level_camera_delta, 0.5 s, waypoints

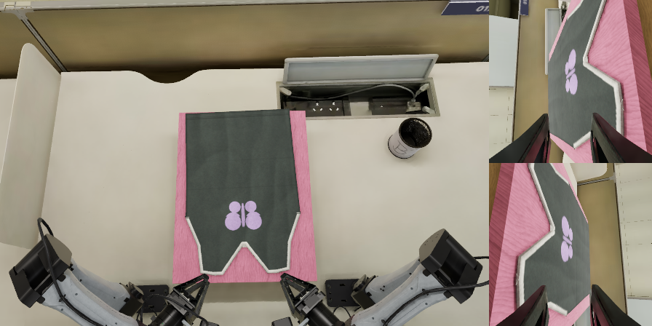R 96 955 23, -65 25 72, -4 -96 29, 34. L -95 953 21, 63 25 74, -1 95 -31, 34. Camera 1126, 0 95 31, 100 0 0

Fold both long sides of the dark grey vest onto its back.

R502480464443523502507 L500475470432476497506
